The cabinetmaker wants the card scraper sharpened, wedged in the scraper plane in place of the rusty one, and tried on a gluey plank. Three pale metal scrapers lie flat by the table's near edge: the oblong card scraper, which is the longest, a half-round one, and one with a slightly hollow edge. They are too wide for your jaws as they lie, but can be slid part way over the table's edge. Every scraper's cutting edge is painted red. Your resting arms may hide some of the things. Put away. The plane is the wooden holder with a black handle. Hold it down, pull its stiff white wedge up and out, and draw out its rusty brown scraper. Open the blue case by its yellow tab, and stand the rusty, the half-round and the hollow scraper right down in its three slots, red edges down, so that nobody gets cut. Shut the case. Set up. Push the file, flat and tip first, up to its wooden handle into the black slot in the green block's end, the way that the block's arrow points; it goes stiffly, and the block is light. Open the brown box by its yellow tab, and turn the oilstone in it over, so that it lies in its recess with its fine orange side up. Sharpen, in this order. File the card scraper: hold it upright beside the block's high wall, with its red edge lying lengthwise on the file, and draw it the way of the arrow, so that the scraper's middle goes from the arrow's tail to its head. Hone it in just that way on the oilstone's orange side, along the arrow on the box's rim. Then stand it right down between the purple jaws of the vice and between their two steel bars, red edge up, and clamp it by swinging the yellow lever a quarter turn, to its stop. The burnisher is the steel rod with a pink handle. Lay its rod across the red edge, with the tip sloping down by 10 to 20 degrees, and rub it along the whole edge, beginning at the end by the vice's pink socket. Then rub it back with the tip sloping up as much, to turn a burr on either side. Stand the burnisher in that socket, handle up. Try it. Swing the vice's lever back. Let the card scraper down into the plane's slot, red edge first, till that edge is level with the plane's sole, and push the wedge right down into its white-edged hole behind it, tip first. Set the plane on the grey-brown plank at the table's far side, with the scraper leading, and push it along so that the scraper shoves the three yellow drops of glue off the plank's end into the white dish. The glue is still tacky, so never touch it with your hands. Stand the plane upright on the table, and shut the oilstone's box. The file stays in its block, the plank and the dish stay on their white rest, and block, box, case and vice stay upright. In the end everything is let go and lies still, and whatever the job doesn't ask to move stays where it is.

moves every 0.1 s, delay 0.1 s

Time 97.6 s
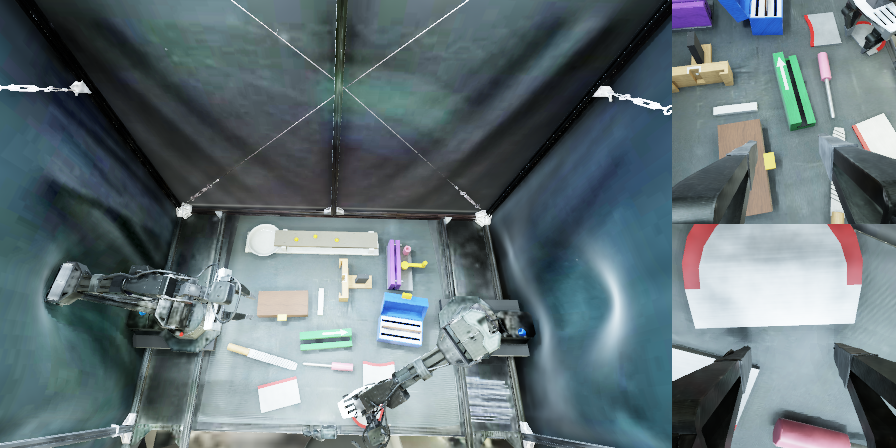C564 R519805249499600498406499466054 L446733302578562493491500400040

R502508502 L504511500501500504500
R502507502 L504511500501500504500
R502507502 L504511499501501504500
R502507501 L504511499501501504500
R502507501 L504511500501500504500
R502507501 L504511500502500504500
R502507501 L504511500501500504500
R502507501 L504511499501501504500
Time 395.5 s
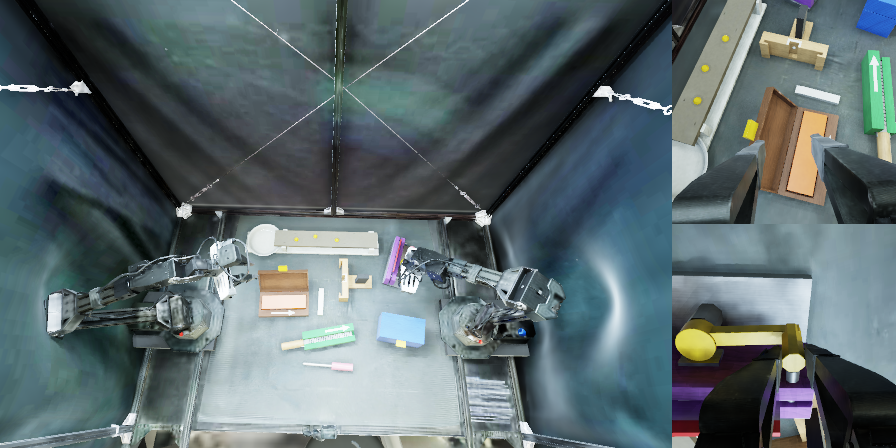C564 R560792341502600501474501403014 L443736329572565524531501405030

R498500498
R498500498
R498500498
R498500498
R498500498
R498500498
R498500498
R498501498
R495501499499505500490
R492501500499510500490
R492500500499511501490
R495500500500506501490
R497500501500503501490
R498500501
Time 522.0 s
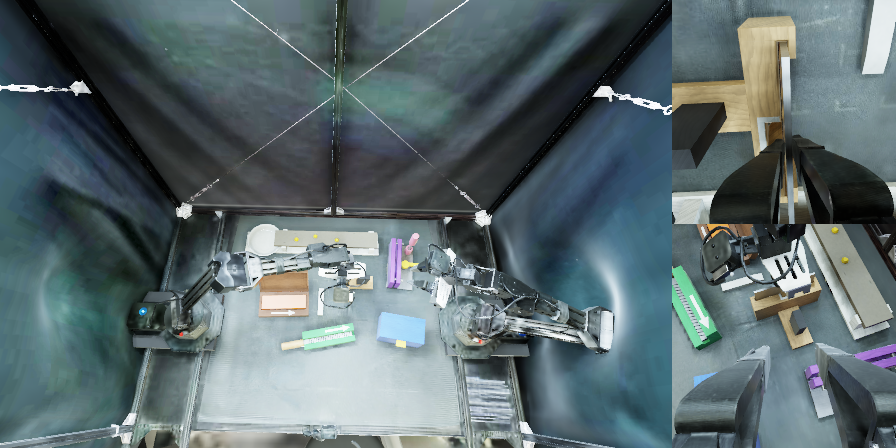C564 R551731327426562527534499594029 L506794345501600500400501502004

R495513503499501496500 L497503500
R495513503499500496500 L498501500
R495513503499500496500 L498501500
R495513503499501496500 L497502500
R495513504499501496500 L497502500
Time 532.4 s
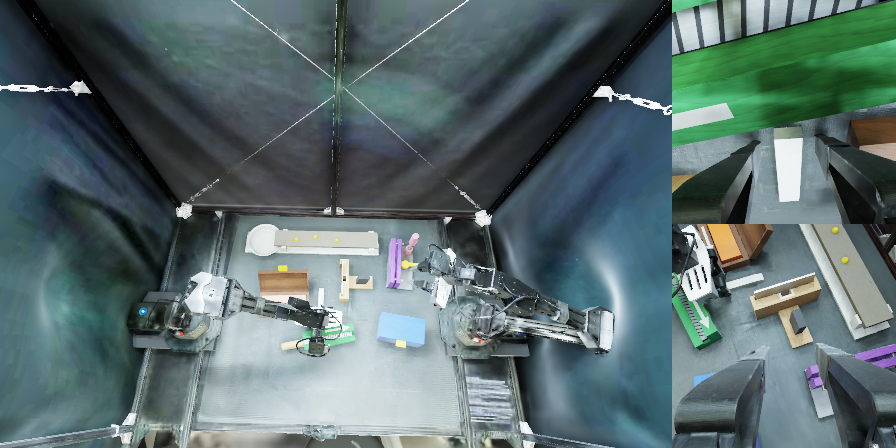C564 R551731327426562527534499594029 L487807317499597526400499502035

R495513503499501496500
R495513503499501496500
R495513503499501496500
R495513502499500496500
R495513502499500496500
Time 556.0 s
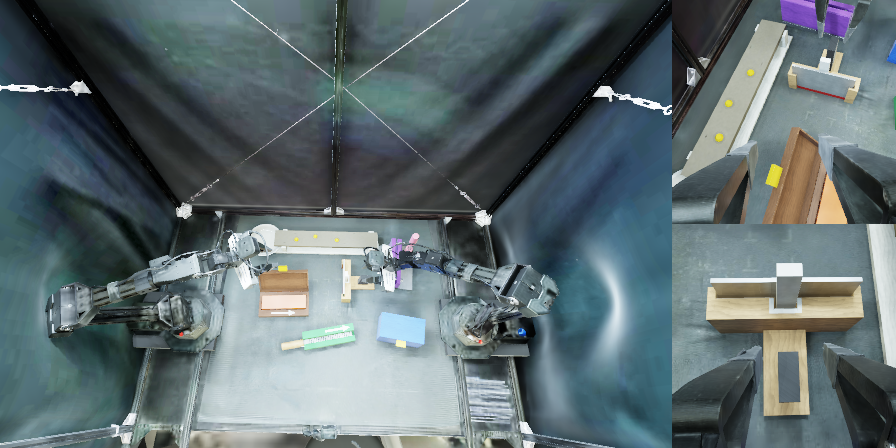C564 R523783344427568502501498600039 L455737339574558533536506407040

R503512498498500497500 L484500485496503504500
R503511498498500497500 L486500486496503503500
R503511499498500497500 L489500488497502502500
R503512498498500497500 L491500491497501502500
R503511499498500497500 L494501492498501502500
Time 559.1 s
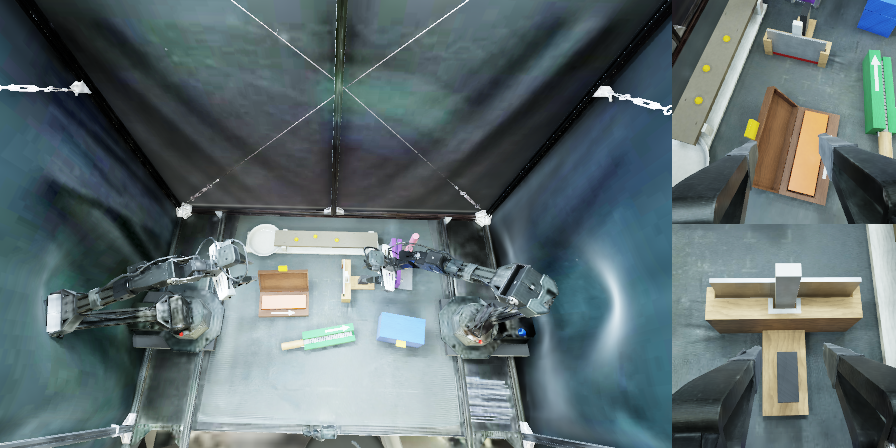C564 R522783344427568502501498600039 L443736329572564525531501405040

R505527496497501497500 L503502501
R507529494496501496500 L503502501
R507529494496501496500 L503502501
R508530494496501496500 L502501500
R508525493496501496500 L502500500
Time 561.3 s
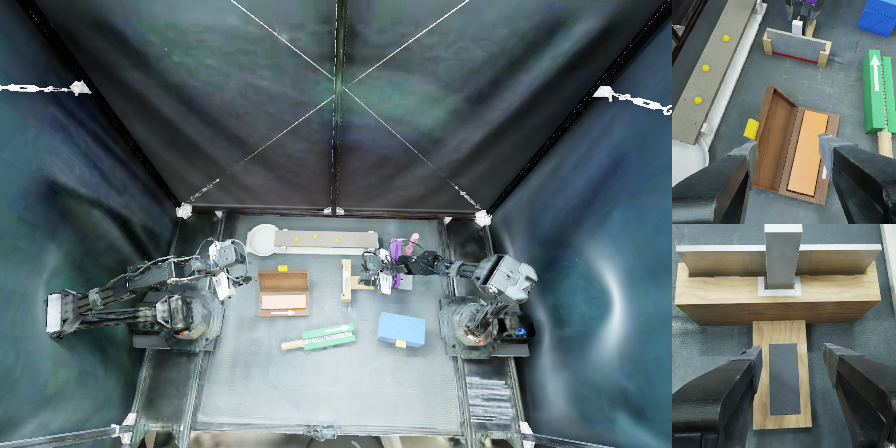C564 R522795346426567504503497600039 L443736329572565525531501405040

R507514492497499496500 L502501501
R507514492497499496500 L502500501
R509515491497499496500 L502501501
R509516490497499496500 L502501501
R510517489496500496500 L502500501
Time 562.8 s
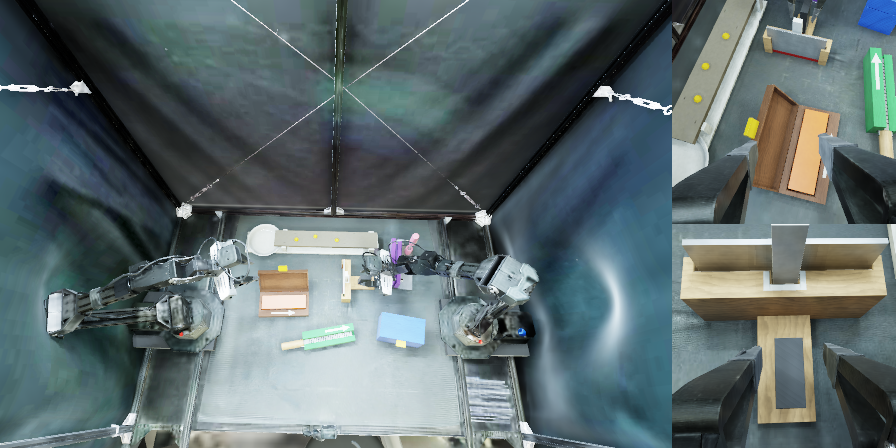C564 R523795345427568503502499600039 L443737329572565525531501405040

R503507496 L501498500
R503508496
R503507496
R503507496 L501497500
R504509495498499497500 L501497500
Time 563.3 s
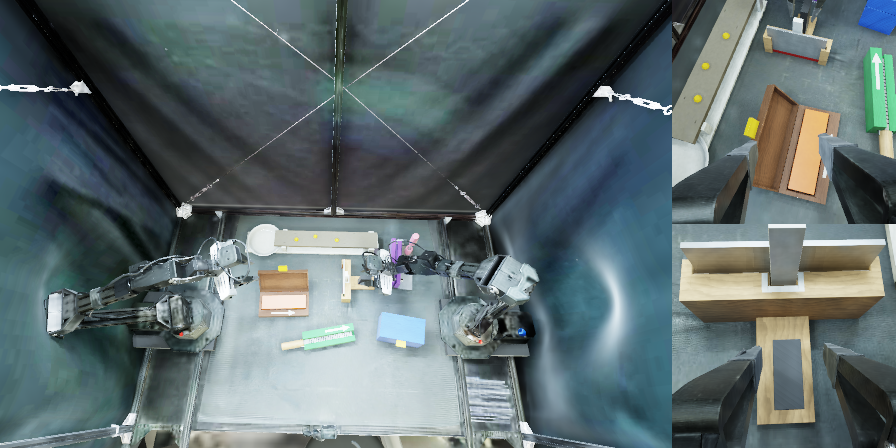C564 R523795345427568503503499600039 L443737329572565525531501405040

R504508496498499497500
R503507496
R503508496
R504510495
R505512494
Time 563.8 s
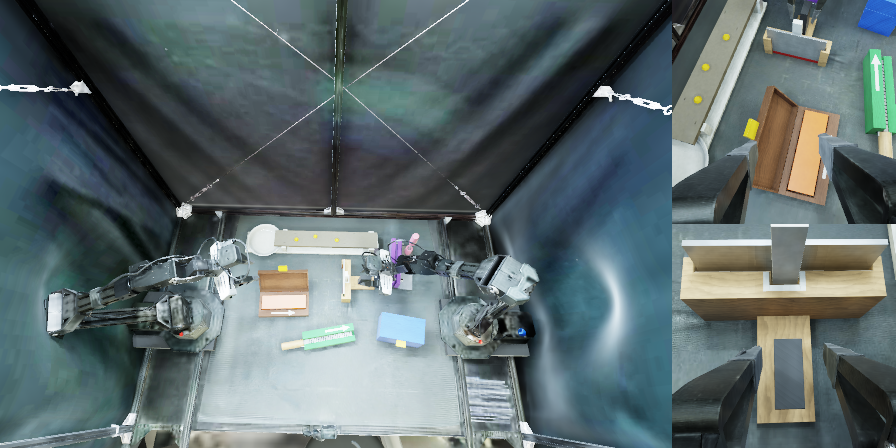C564 R523795345427569502502499600039 L443736329572565525531501405040

R507515492
R507515492497500497500
R508516491497500497500
R508515491497500496500
R508516490496499496500
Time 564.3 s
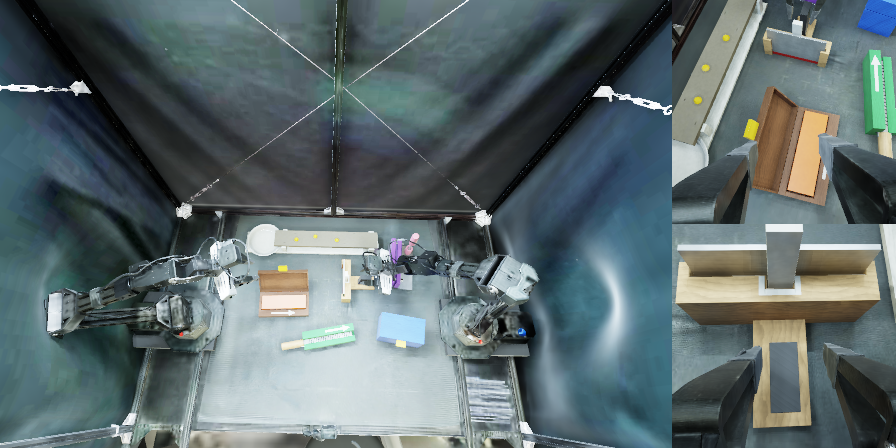C564 R522794346426567504503497600039 L444736329572565525531501405040

R508515491496499496500
R508515491496499496500
R508515492497500496500
R508514492497500496500
R508514492497500496500
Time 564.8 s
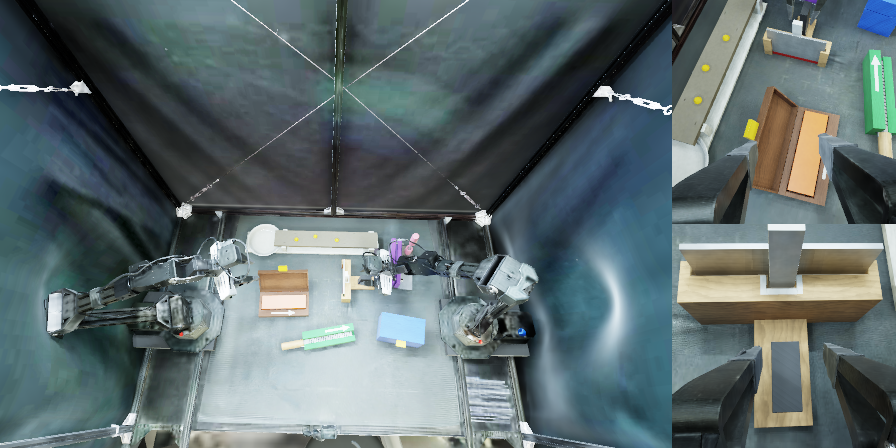C564 R522795345426567504502497600039 L444736329572565525531501405040

R508515491497499496500
R508515491497499496500
R508514491496499496500
R508514492496500496500
R508515492496500496500
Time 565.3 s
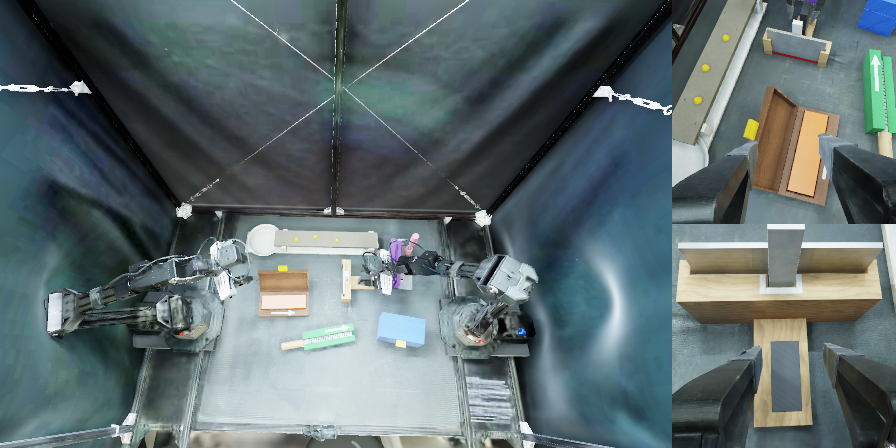C564 R522795345426567504502497600039 L444736329572565525531501405040

R507514491497499496500
R507514492497499496500
R508514492497499496500
R508515493497500496500
R508514492497500496500
R508514491497500496500
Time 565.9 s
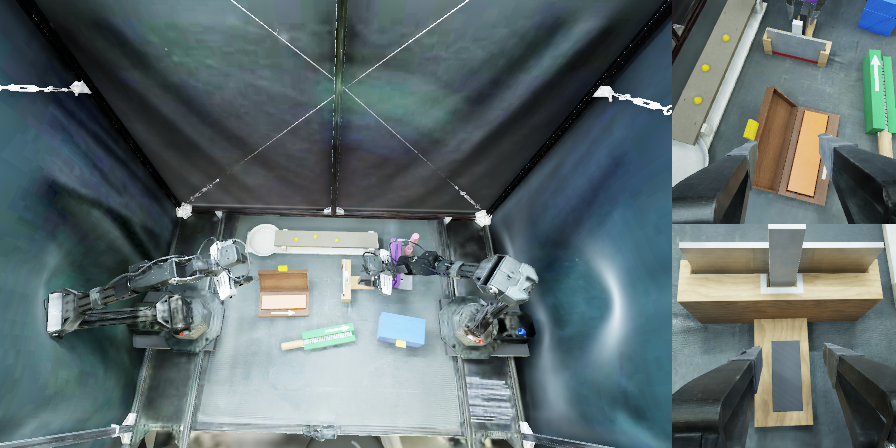C564 R522795345426567504502497600039 L444736329572565525531501405040

R508515492497500496500
R508514492497499496500
R508514491497499496500
R509516490497499496500
R510518488496499496500
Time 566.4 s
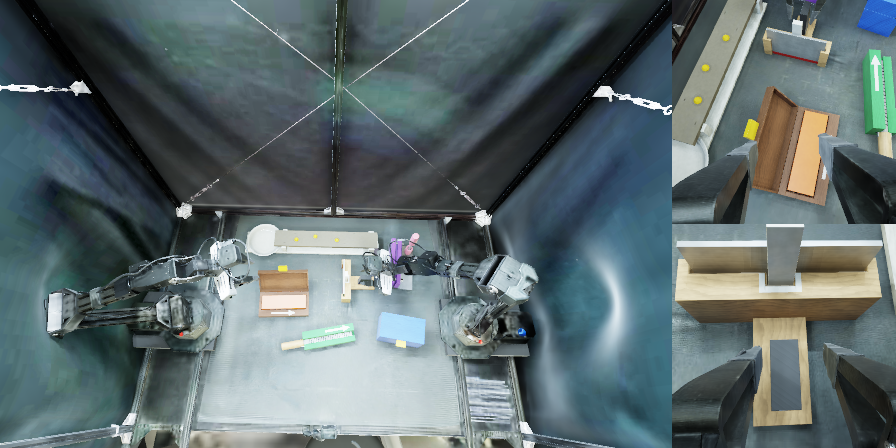C564 R522795345426567504503497600039 L444736329572565525531501405040

R511519488496499496500
R510517489496499496500
R509516490497500496500
R508515490497500496500
R508515491497499496500
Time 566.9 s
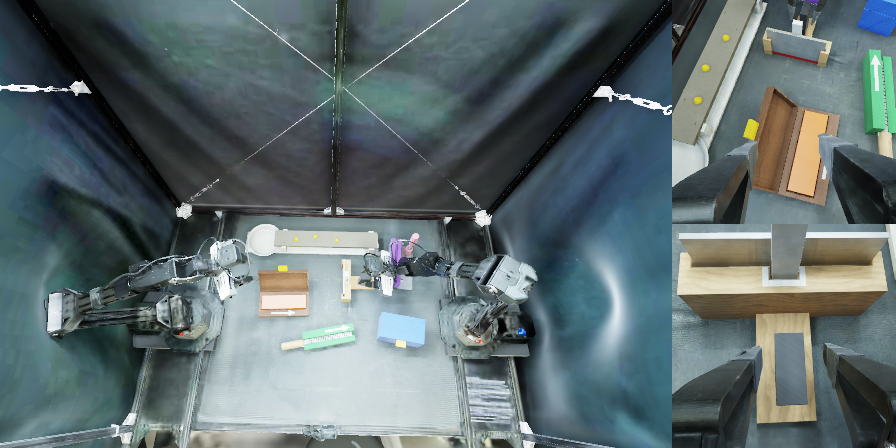C564 R523796345426567504503497600039 L444736329572565525531501405040

R508514489497499496500
R508515490497499496500
R507514490497499496500
R507514490497499496500
R508514490497498496500
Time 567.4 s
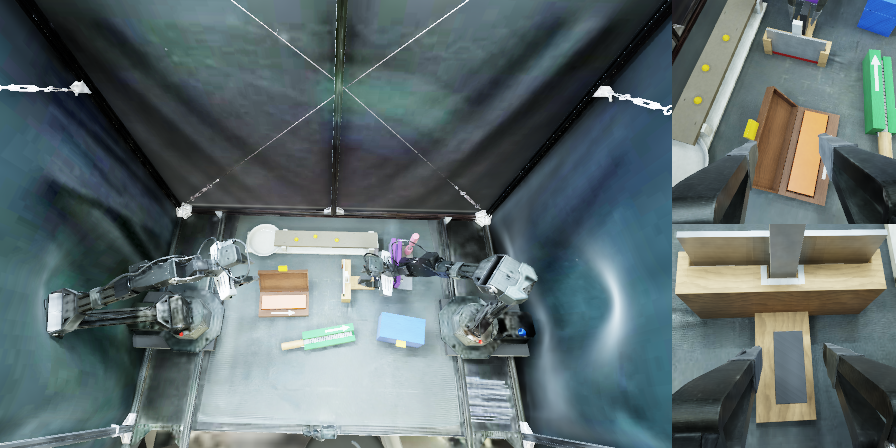C564 R523796345426567505503497600039 L444736329572565525531501405040

R508514489497498496500
R508514490496499496500
R508514490496499496500
R508514491497499496500
R507513492497499496500
R507514491497500496500
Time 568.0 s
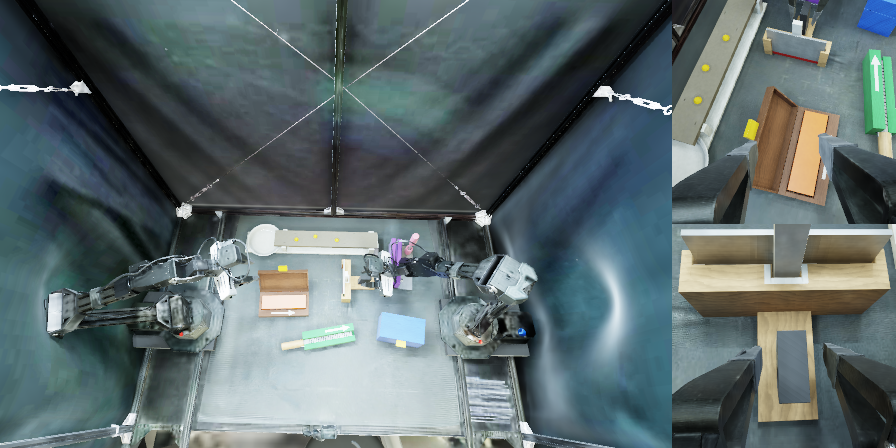C564 R523796344426567504502497600039 L444736329572565525531501405040

R508514492497500496500
R508514492497500496460
R507513491497499496460
R508514491497499496474
R507513491497499497485
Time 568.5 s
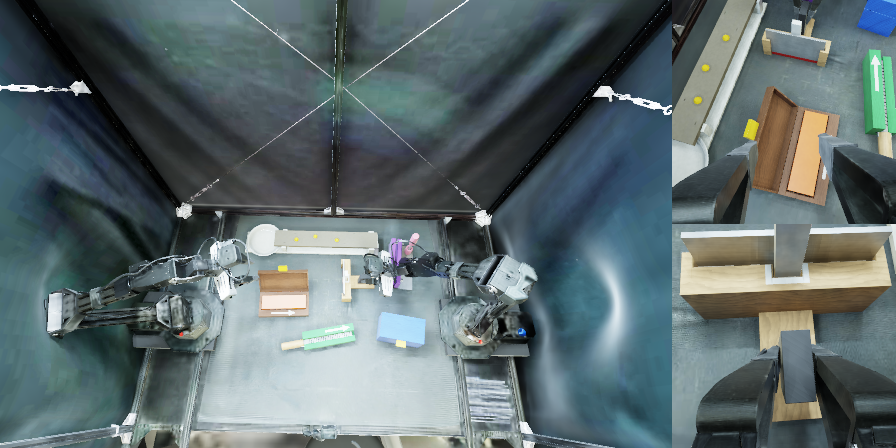C564 R523796345426567504503497600016 L444736329572565525531501405040

R508514491497499496485
R507514491497499496485
R507513491497499496490
R507514491497499496490
R508514491497499496490
R508514491497499496490
R508514491497499496490
R507514491497499496490
R507513491497499496490
R508514491497499496490
R507514491497499496490
R507514491497499496490
R508514491497499496490
R508514491497499496490
R508514491497499496490
R507500491497499496490
R507485491497499496490
R502469496498498499490
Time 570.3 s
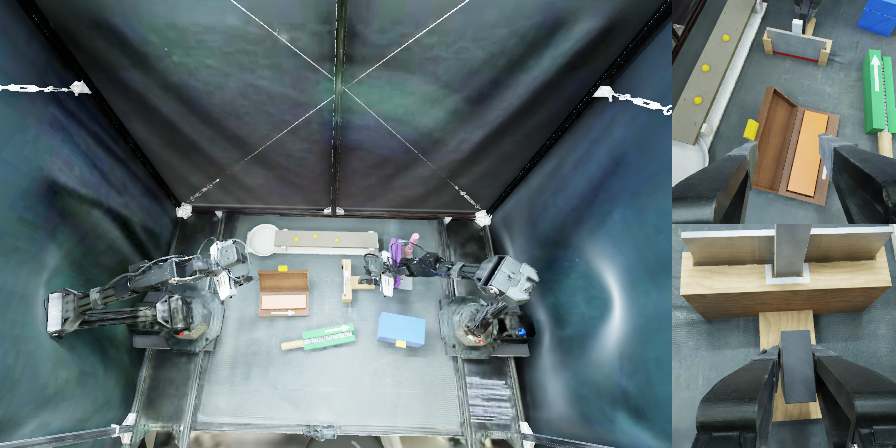C564 R524795344427569503504499600016 L444736329572565525531501405040

R495457501499496501490
R494454510500497501490
R498455518
R500467528
R500478534
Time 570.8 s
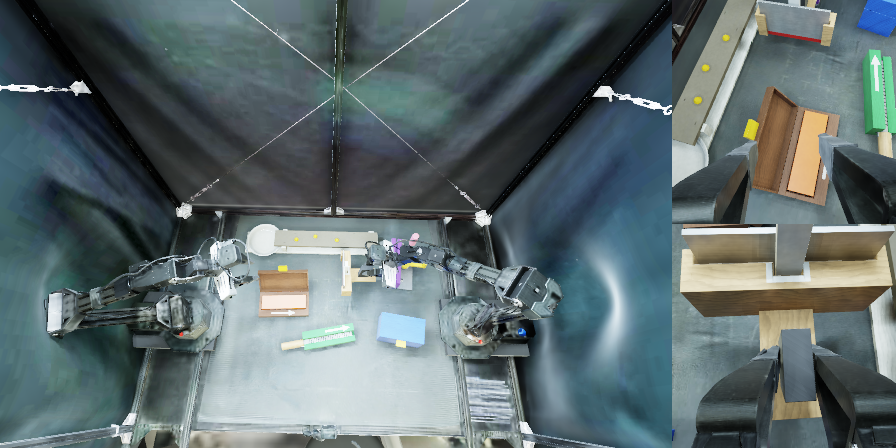C564 R523776347426567500501501600016 L444736329572565525531501405040

R500486537
R500496539499501499490
R501503541
R501506543
R501507531
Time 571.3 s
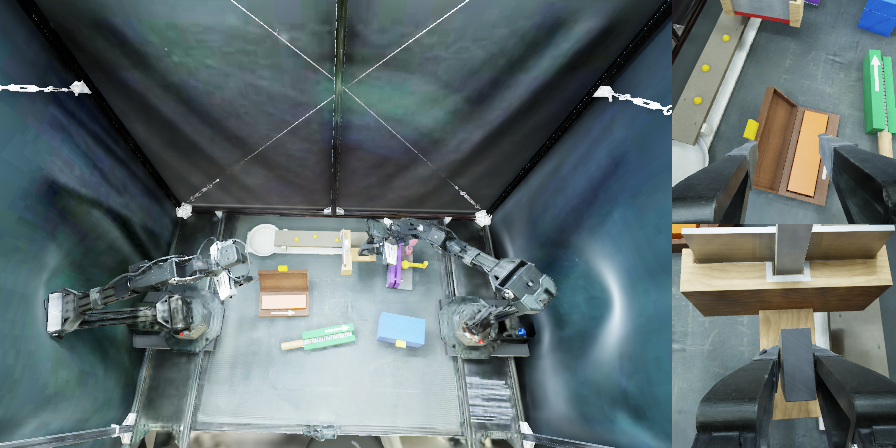C564 R523769363425567501501499600016 L444736329572565525531501405040

R503507529
R503507528
R504507528
R505506527
R503507521
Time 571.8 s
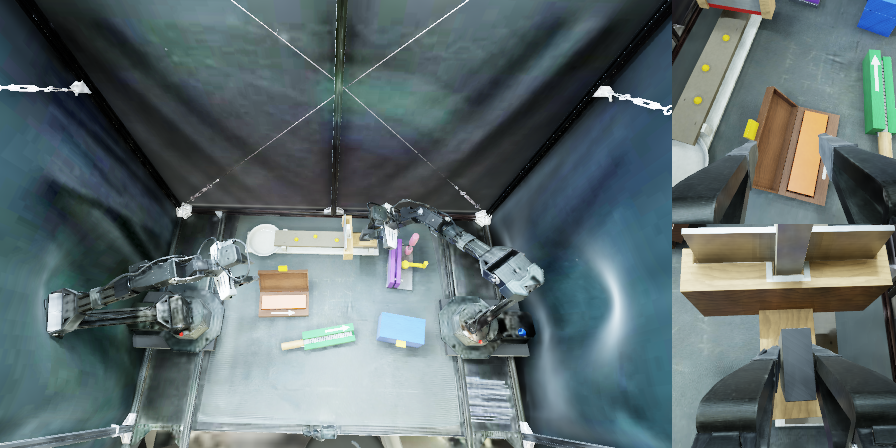C564 R524769376426567501501499600016 L444736329572565525531501405040

R502507514
R501511508
R500513504
R500515504
R500515503
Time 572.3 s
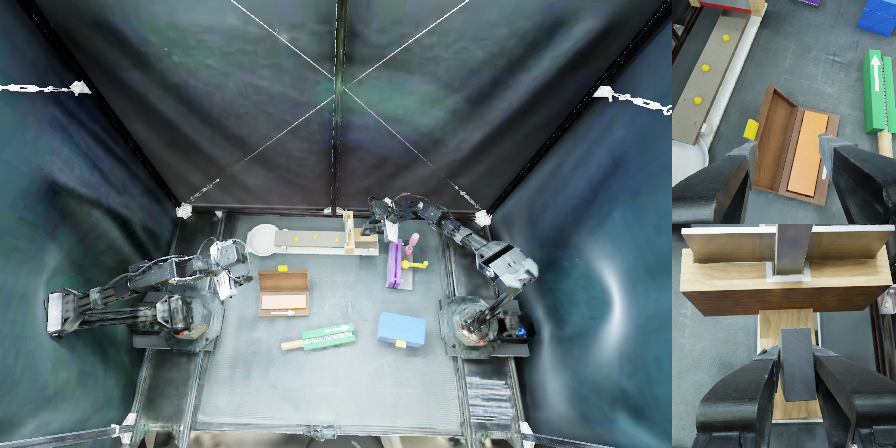C564 R525771381426567501500499600016 L444736329572565525531501405040

R501515503
R501515503
R501515501498502499490
R502512500498502499490
R502511499497502499490
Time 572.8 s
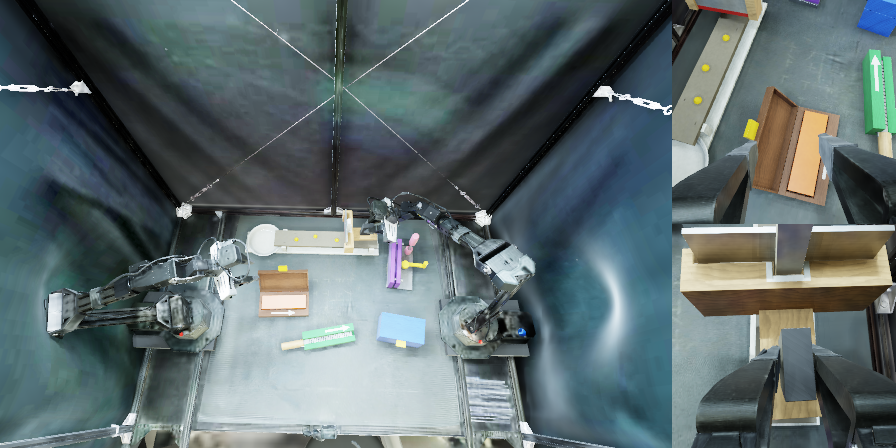C564 R525773382425566502501497600016 L444736329572565525531501405040

R502511498497501499490
R502511497497501498490
R502511497496501498490
R502511497496501498490
R502510497497502499490
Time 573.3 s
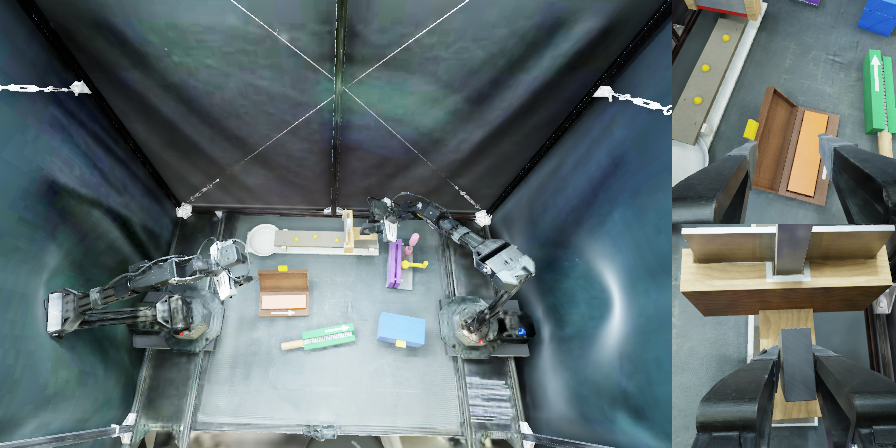C564 R525773383425566502501497600016 L444736329572565525531501405040

R501510498497502499490
R501510497497501499490
R502509497497501499490
R501509497497501499490
R502510497497501498490
R502510497497501498490
R502509498497501499490
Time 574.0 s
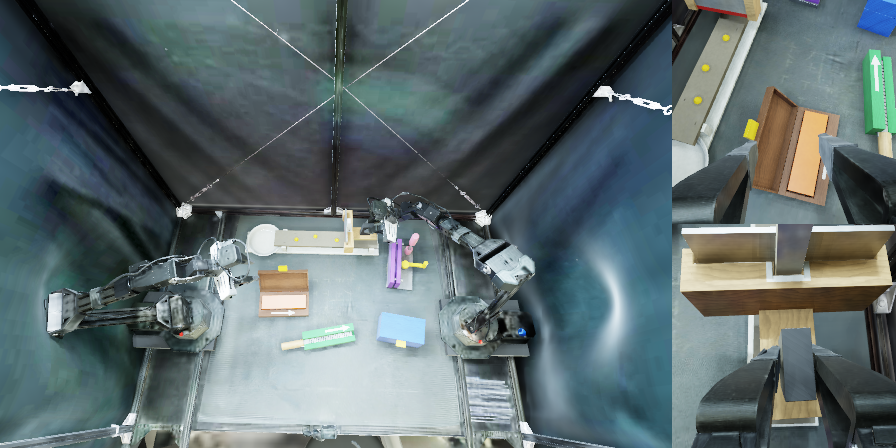C564 R525773383425566503501497600016 L444736329572565525531501405040

R502509497497501499490
R501509497497501499490
R502510497497501499490
R502510498497501498490
R502510497496501498490
R502510498497501498490
R501509498497501499490
R501509498497501499490
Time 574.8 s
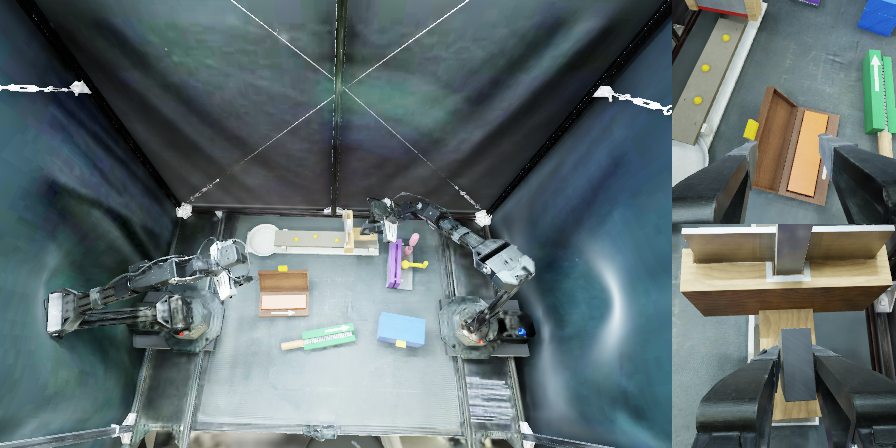C564 R525773382425567502501497600016 L444736329572565525531501405040

R501509498497501499490
R501515498497502499490
R502521498498502499490
R502525497498502498490
R502528495497502498490
R502527496497503498490
R502527495498502498490
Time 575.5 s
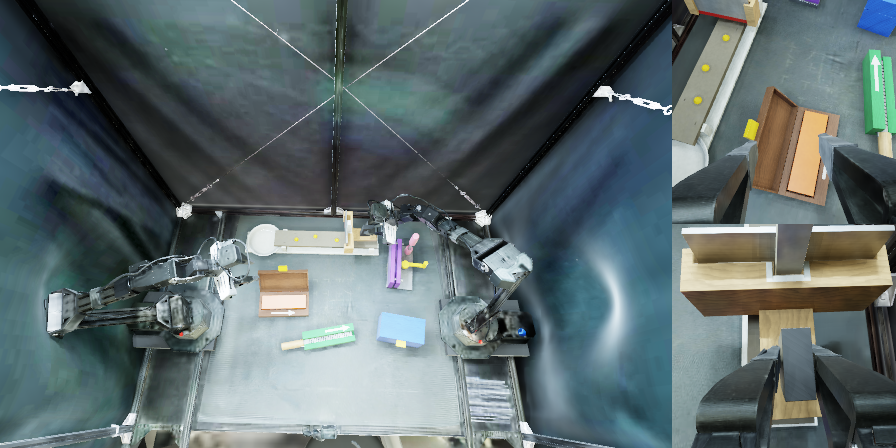C564 R526778383425566505502495600016 L444736329572565525531501405040

R502527494498502498490
R501527493498501498490
R499522493497501498490
R496516492496501499490
R489515491496500498490
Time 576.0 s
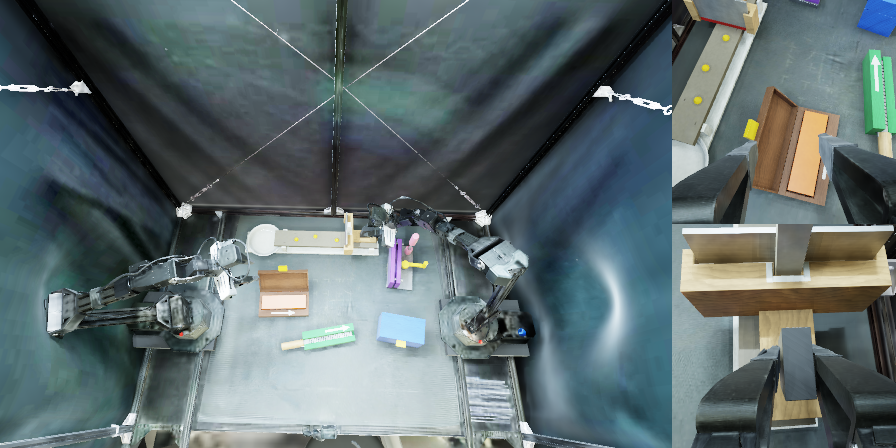C564 R526783384425566508505494600016 L444736329572565525531501405040

R481514491497499498490
R474514491497499497490
R472514490497498497490
R472514490497498497490
R472514491498498497490
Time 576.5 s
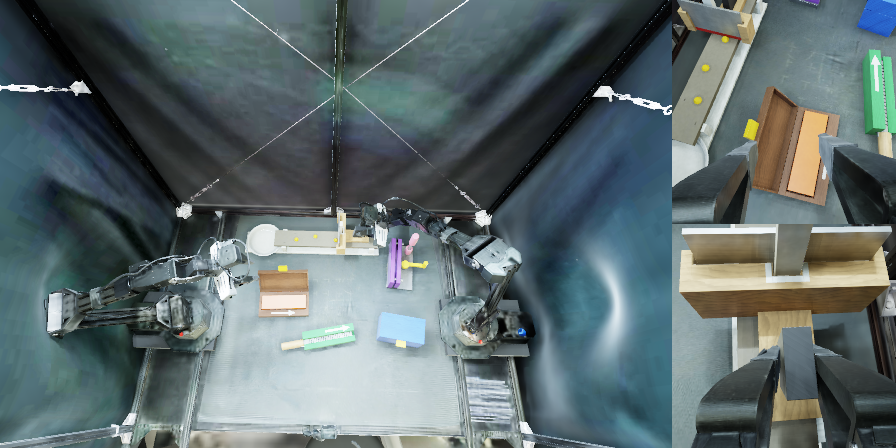C564 R518783385425566508506495600016 L444736329572565525531501405040

R472513492498498498490
R473513491498498498490
R472513491498499498490
R472513491498499497490
R472513491498499497490
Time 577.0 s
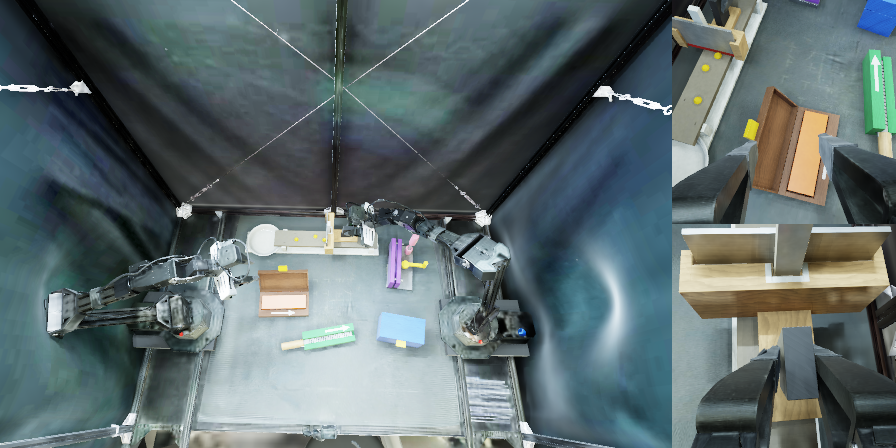C564 R507783385425566508506495600016 L444736329572565525531501405040

R473512491498498497490
R473512492498498498490
R472512492498499498490
R472512491498499498490
R472512491498499497490
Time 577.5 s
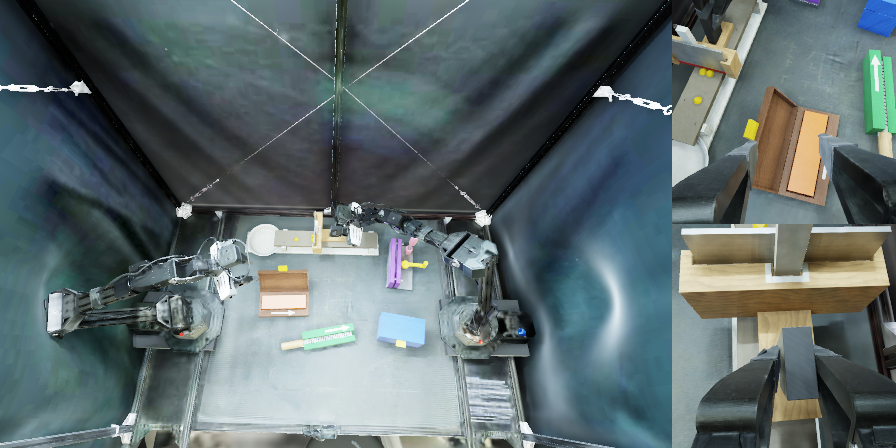C564 R497783385425566508506495600016 L444736329572565525531501405040

R473511491498498497490
R472511491499498498490
R472511491
R472511491
R471510491
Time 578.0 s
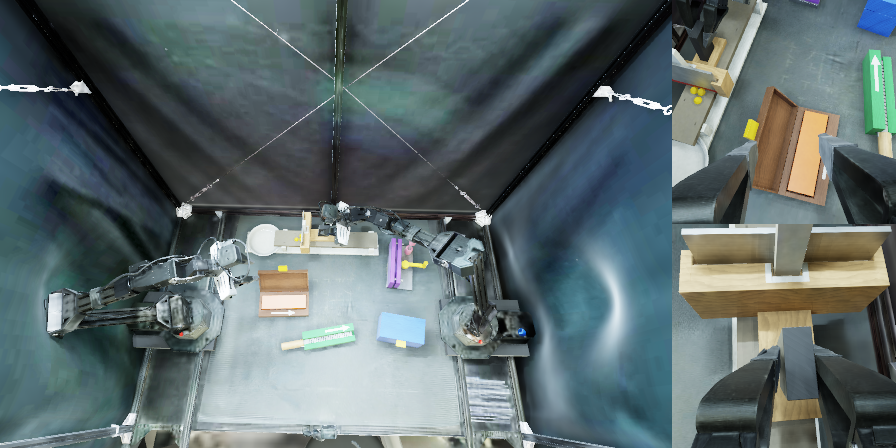C564 R486783386426566507506495600016 L444736329572565525531501405040

R472509491
R472509491
R472508492
R472508492
R472507492
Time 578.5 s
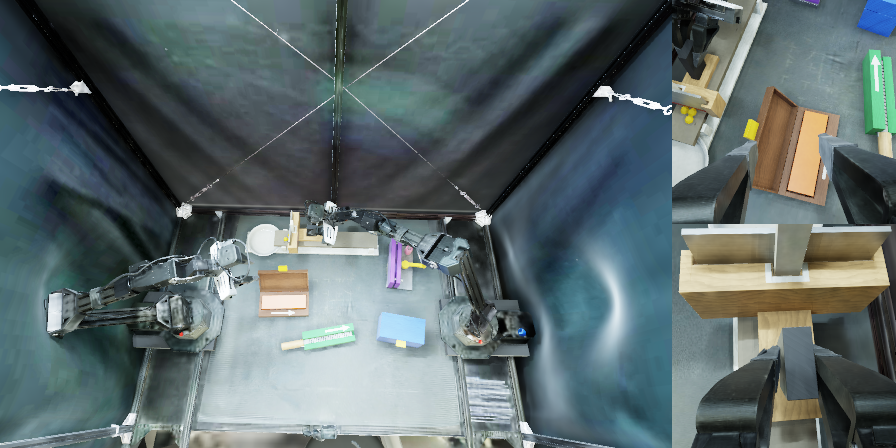C564 R475783386426567507506496600016 L444736329572565525531501405040

R471507491
R471506492
R473506492
R476505492
R480505492
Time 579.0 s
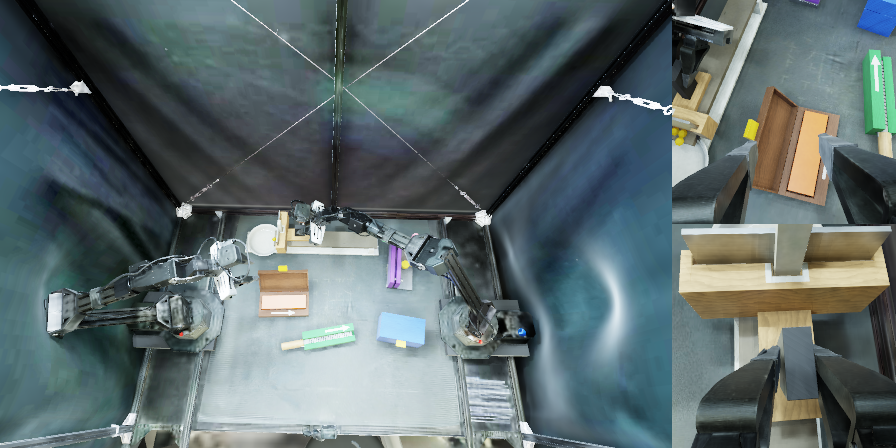C564 R465783386426567506505496600016 L444736329572565525531501405040

R486505493
R488504493
R488504493
R488504494
R487504493
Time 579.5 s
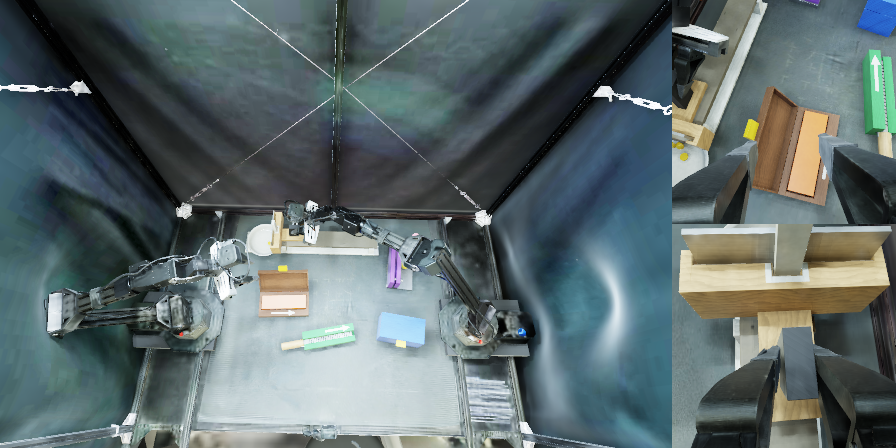C564 R460783386427568506505496600016 L444736329572565525531501405040

R487503493
R488503493
R491503493
R493503493
R495503493
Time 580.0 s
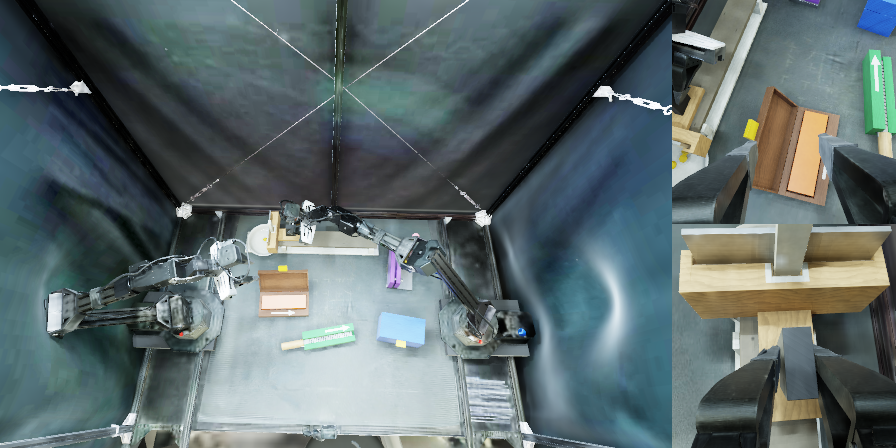C564 R457783386427568506505496600016 L444736329572565525531501405040

R496504493
R496504493
R496504493
R496504493
R496504493
R496504493
R496504493
R496504494
R497503494
R497503495
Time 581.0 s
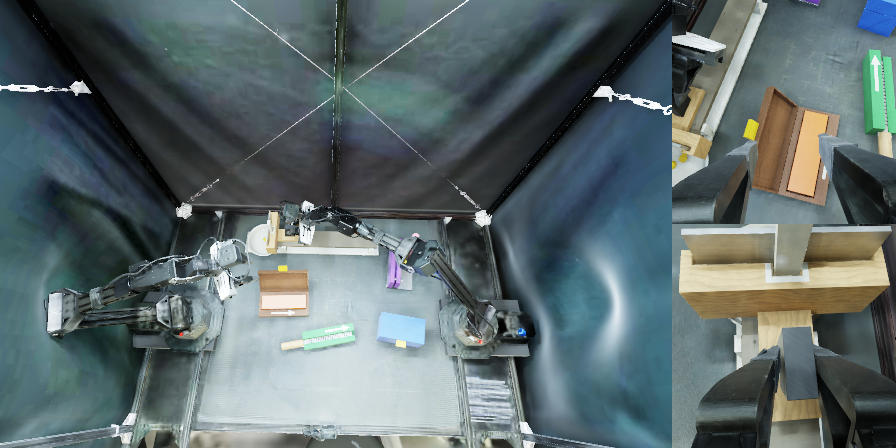C564 R457783385427568506505496600016 L444736329572565525531501405040

R498503495
R498504495
R498504495
R498503495
R498503495
R498503495
R498503495
R499502496
R499503497
R499502497
R499503497
R499502497
R499502497
R500503496
R500503497
R500503497
R500503497
R500503497
R500503497
R500503497
R500503497
R500501497
R500503497
R500503497
R501503498
R500503497
R500503497
R500489499
R500474498
R502462499
R506449505502499502490
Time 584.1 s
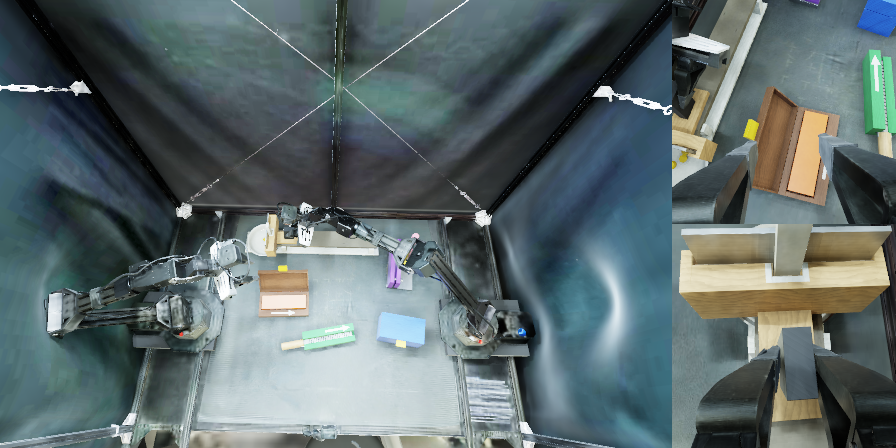C564 R456782382428570504503498600016 L444736329572565525531501405040

R518446506503497503490
R529443504503494503490
R536447503502493503490
R542459503502494502490
R545469500501493501490
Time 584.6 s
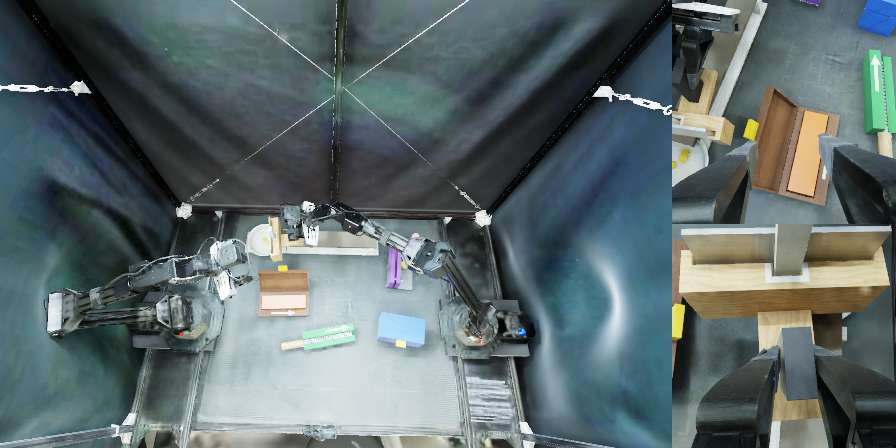C564 R462771375430571495491498600016 L444736329572565525531501405040

R546473497501493501490
R533476501501496502490
R532480500501497502490
R537482496500495502490
R542482492500494503490
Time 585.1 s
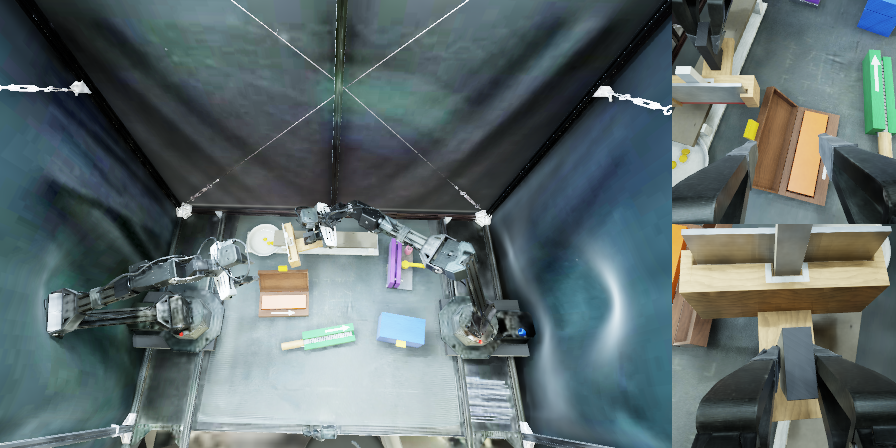C564 R476767370433573487479498598016 L444736329572565525531501405040

R531483499500497503490
R531485498500498503490
R535487493500496503490
R540488488500495504490
R530488496500498504490
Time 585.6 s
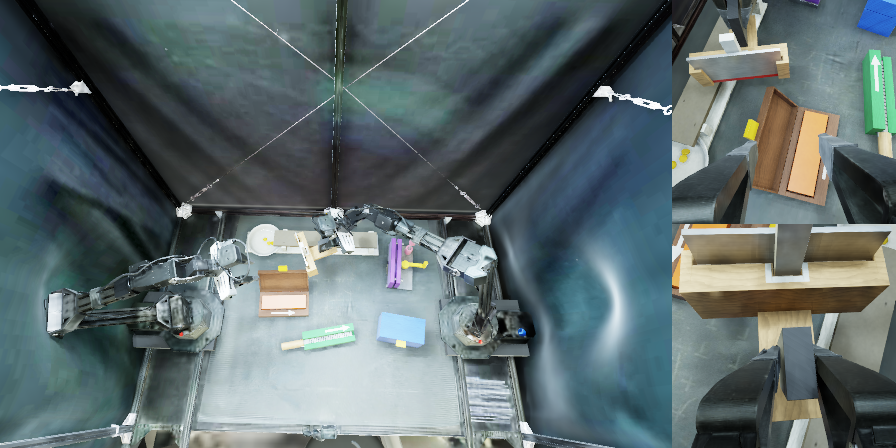C564 R489766362434572479468498595016 L444736329572565525531501405040

R529494496500499504490
R532500491500497504490
R537504487500496504490
R527500494499499503490
R523508497499500503490
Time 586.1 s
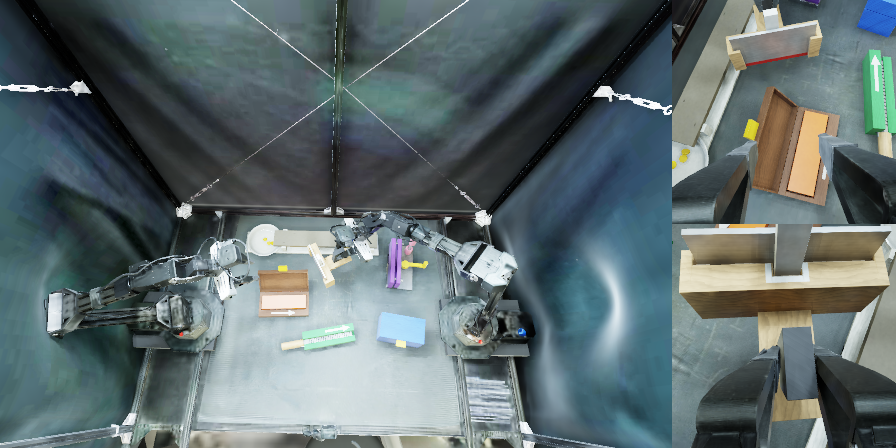C564 R501768354434570473459497591016 L444736329572565525531501405040

R522518496499499504490
R525526494499498504490
R518516500499501503490
R517517501499502502490
R518523500
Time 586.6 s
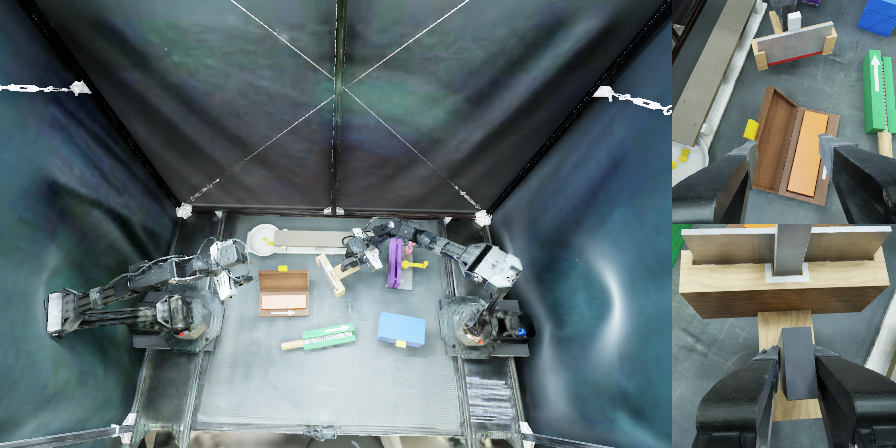C564 R508777349433567469454496589016 L444736329572565525531501405040

R520528499499502502490
R516523501
R513522503498503500490
R511522504498503500490
R511521504498502499490
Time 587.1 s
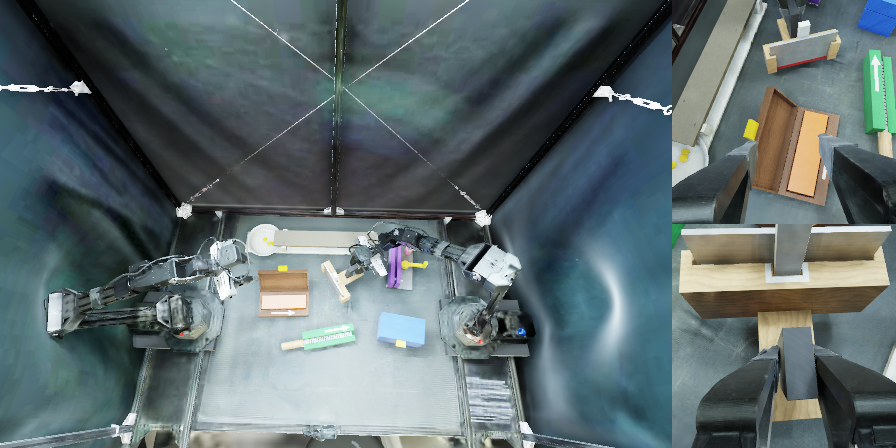C564 R512786346432566469453494588016 L444736329572565525531501405040

R510518505498503499490
R508515506498503500490
R507513507498503500490
R507512507498503500490
R507511507498503500490
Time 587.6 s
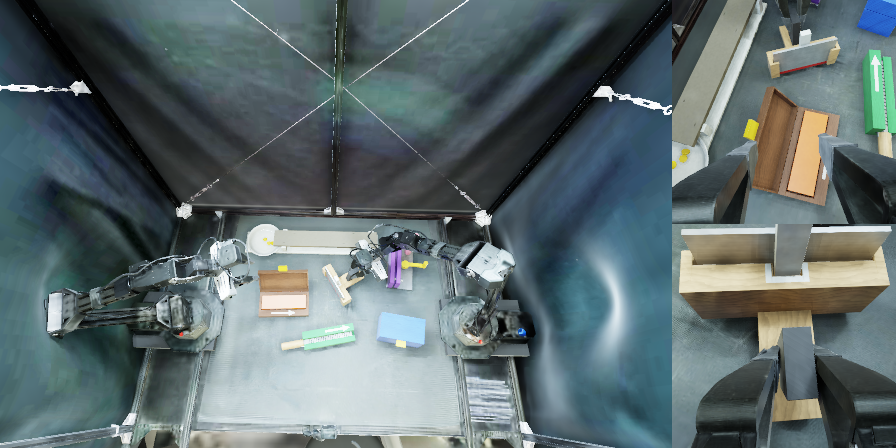C564 R513792346432566468453494588016 L444736329572565525531501405040

R507512507498503499490
R507512506498503499490
R506508507499503500490
R506505506
R506503506
